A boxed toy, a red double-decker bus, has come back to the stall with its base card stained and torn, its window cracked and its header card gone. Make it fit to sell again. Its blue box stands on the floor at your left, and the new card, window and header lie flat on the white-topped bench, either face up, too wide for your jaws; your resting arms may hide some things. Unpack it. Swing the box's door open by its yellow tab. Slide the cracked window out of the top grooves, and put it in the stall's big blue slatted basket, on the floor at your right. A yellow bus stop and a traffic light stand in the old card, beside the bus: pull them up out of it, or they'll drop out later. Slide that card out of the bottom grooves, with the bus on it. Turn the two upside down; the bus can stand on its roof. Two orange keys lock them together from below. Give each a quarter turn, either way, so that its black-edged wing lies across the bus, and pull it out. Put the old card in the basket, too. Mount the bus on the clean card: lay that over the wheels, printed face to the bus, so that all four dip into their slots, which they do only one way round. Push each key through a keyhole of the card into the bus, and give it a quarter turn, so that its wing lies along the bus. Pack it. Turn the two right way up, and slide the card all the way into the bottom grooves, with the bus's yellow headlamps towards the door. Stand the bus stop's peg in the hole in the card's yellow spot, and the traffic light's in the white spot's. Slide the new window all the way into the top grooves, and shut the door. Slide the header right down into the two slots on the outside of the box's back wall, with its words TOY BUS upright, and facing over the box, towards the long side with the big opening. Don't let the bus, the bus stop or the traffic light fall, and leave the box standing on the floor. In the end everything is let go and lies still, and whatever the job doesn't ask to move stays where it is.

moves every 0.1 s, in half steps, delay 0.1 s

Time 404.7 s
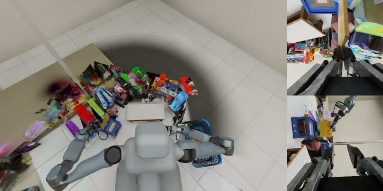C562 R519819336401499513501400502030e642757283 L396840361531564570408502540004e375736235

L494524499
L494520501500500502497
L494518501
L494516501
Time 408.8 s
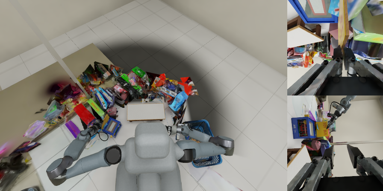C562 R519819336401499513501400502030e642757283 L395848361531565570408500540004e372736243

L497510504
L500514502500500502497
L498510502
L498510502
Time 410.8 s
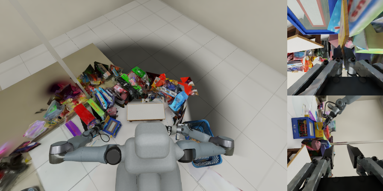C562 R519819336401499513501400502030e642757283 L395860362531565570408500540004e367728271

L499516496e502500531
L497516496e502506514
L498516498
L498514500
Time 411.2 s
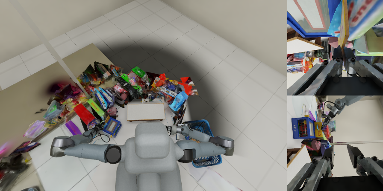C562 R519819336401499513501400502030e642757283 L395863361531565570409500541004e368728279

L498514498
L498516498e501510510
L498514498e500510502
L498508500
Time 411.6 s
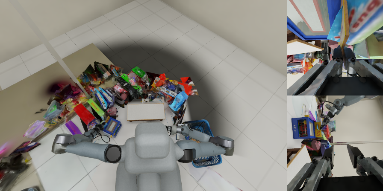C562 R519819336401499513501400502030e642757283 L395865362531565570409500541004e368729282

L498506498
L500500500
L500500500500500500497
hold
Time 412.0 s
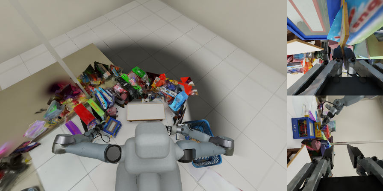C562 R519819336401499513501400502030e642757283 L395865362531565570409500541004e368729282

hold
hold
hold
L500500500500500500527
L500500500500500500527
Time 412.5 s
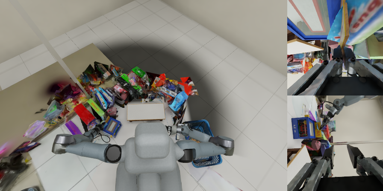C562 R519819336401499513501400502030e642757283 L395865362531565570409500541008e368729282

L500500500500500500522
L500500500500500500507
hold
hold
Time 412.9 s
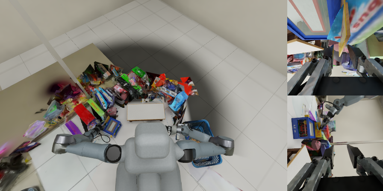C562 R519819336401499513501400502030e642757283 L395865362531565570409500541030e368730276

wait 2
L486470470
L472440440
L469416443502494498500
L477388479508494497500
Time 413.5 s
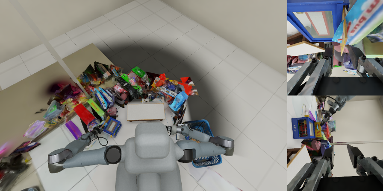C562 R519819336401499513501400502030e642757283 L391858349531567567409501541030e370731252

L488418502508498499500
L494472501
L502496502
hold
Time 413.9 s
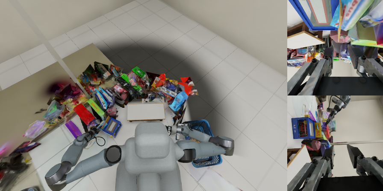C562 R519819336401499513501400502030e642757283 L390847349531564570408500540030e375733235

hold
hold
hold
hold
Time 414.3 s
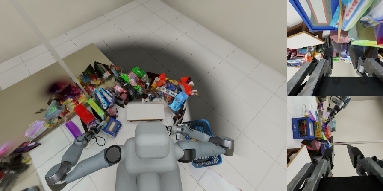C562 R519819336401499513501400502030e642757283 L390847349531564570408500540030e375733235

hold
hold
hold
hold
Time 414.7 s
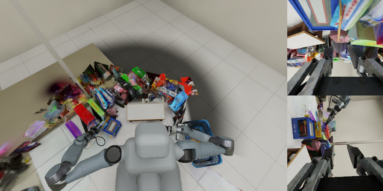C562 R519819336401499513501400502030e642757283 L390847350531564570408500540030e375733235

hold
hold
hold
hold
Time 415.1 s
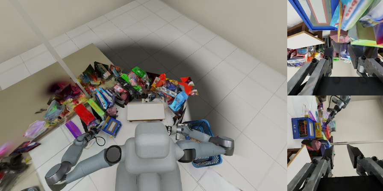C562 R519819336401499513501400502030e642757283 L390847350531564570408500540030e375733235

done
